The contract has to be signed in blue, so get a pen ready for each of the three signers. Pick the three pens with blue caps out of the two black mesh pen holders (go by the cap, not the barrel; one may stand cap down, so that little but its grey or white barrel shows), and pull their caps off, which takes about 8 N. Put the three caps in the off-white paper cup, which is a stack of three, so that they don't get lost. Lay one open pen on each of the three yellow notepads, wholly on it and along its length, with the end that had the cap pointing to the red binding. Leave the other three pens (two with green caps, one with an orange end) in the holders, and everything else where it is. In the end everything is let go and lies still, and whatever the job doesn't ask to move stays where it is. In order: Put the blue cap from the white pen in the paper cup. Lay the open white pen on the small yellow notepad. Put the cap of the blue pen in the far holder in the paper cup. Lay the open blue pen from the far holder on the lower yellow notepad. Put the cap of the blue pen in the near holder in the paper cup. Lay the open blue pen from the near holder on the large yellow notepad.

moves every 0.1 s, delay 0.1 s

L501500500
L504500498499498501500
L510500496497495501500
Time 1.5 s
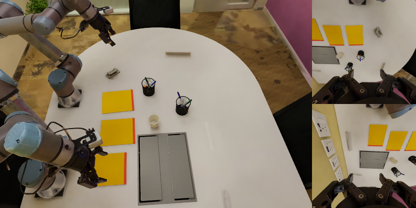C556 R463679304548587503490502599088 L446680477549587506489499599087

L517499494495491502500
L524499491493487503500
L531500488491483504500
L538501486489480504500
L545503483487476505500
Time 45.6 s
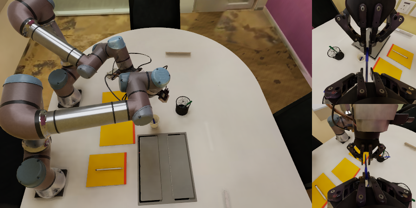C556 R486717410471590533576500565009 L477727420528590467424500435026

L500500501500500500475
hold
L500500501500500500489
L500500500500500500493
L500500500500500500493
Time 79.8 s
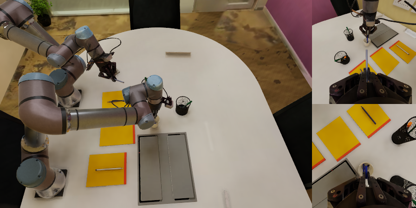C556 R502757403500600500552500585009 L442726445538589477448500415007

R500542501
R500530500
R499518500
R499509500
R500505500
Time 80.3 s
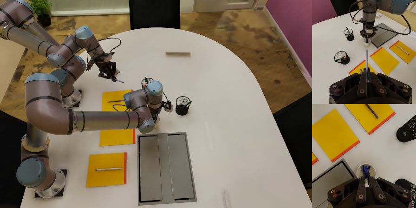C556 R502767403500600500552500585009 L442726445538589477448500415007

R500503501
hold
hold
hold
hold
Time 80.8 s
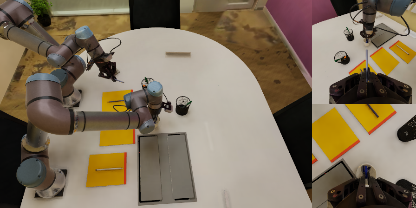C556 R502768403500600500552500585009 L442726445538589477448500415007

hold
L501501498
L503504495499498502493
L506509488499496503493
L509516480499493506493
L512523472499491508493
L513530463500488510493
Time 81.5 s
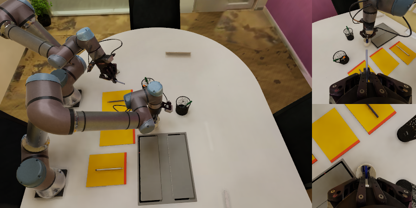C556 R502768403500600500552500585009 L443728443537590477450498413007

L514536456500486511493
L514541449501483511493
L512546443501482511493
L509550438502480511493
L505554435503479510493
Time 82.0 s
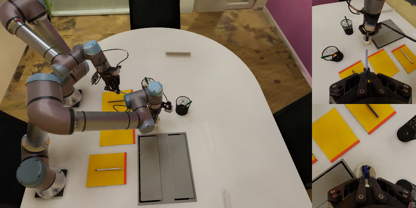C556 R502768403500600500552500585009 L447738429530594482464493407007

L500556433504479509493
L496557433504479507493
L491557435505479506493
L488556438505480504493
L485554443505481503493
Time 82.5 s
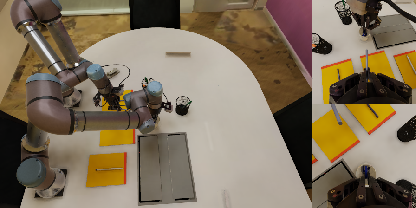C556 R502768403500600500552500585009 L448755410524597491486494401007

L483550449505482501493
L483545455504484500493
L484539462503486499493
L486532470503489499493
L489524479502492499493
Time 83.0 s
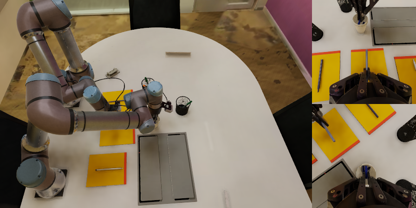C556 R502768403500600500552500585009 L444769394523597500504499400007

L492516487501495499493
L495509493
L497505497
L498503499
L499502500
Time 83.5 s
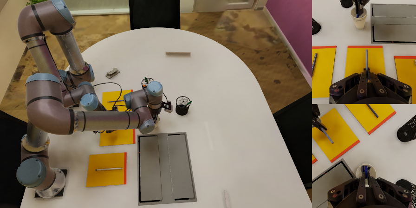C556 R502768403500600500552500585009 L442773390524597502510499400007

L499502501
hold
hold
hold
hold
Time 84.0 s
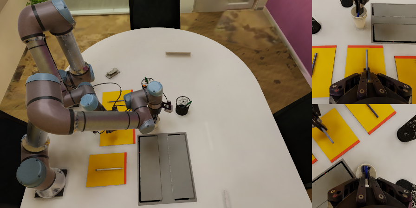C556 R502768403500600500552500585009 L442774390524597502510500400007

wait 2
L501508499
L501525499
L501533500
L500529500
L500521501
L500512501
L500506501
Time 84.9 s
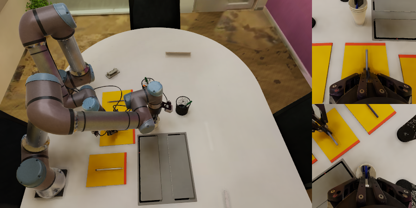C556 R502768403500600500552500585009 L442781390524597502510500400007

L500503501
hold
hold
hold
hold
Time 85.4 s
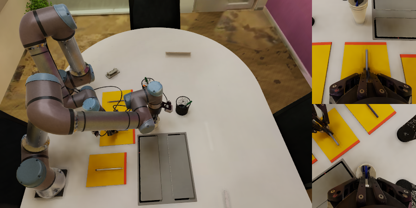C556 R502768403500600500552500585009 L442782390524597502510500400007

R500500500500500500518 L500499500500500500521
R500500500500500500518 L500499499501500500521
R500500500500500500518 L500499499500500500521
R500500500500500500518 L500499499500500500521
R500495500500500500507 L500493499500500500510
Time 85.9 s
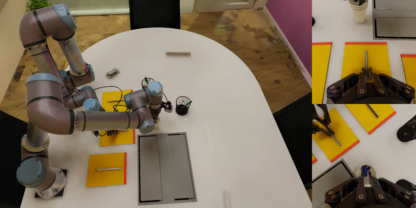C556 R502768403500600500552500585023 L442783390524597503510500400023

R500490500 L500487499
R500484500 L500482499
R501480500 L500478499
R501478500 L500476499
R501478500 L500475499
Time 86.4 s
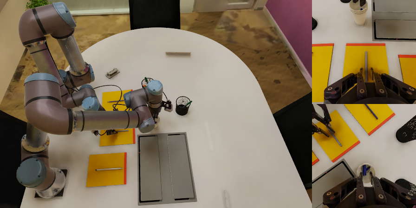C556 R502765403499600500552500585026 L442779390524597503510500400028

R501477500 L500475499
R501480500 L500478500
R500485500 L500484500
R500490500 L500490500
R500494500 L500494500
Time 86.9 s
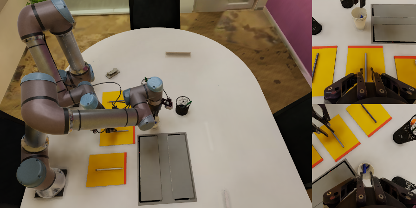C556 R502760403499600500552500585026 L442772390524597503510500400028

R501496500 L500497500
R501497500
R501498500
hold
hold
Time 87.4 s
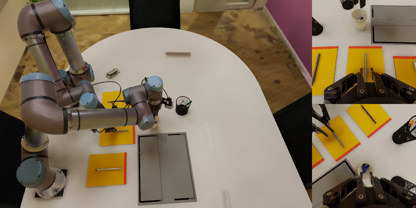C556 R502759403500600500552500585026 L442771390524597503510500400028

hold
hold
hold
hold
hold
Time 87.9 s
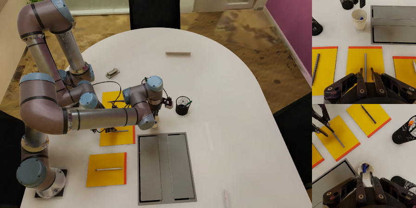C556 R502758403500600500552500585026 L442771390524597502510500400028

hold
hold
hold
hold
hold
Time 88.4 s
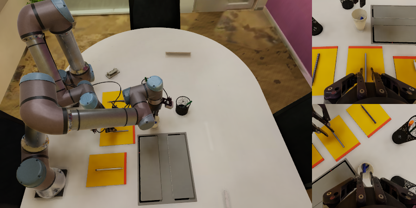C556 R502758403500600500552500585026 L442771390524597502510500400028

hold
hold
hold
hold
hold
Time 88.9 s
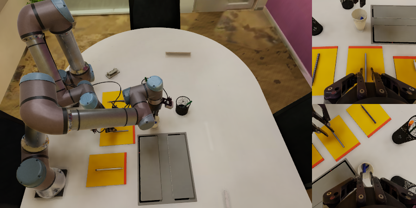C556 R502758403500600500552500585026 L442771390524597502510500400028

done
